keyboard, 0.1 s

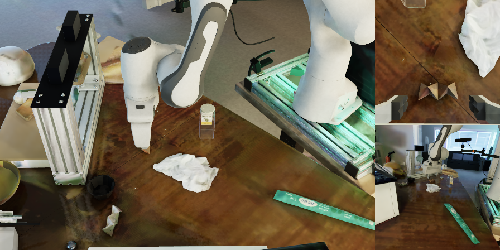R -117 801 855, 0 100 0, 4 0 -100, 78. Camera 855, 0 67 74, 100 0 0

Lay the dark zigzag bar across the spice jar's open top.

> f6
